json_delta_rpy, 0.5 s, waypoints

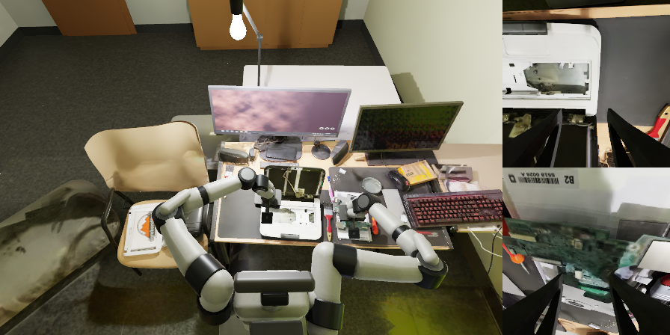R 368 -397 32, 20 -29 -93, 12 95 -27, 50. L 371 -18 146, 5 -2 -100, 9 100 -1, 49. Camera -130 43 1156, 57 0 -82, -2 -100 -1

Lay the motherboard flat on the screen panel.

{"right": {"position": {"x": 3.4, "y": -4.9, "z": -2.4}, "rotation": {"roll": -1.4, "pitch": -0.9, "yaw": -0.5}, "grip": 0.42}, "left": {"position": {"x": 0.1, "y": -0.1, "z": 0.1}}}
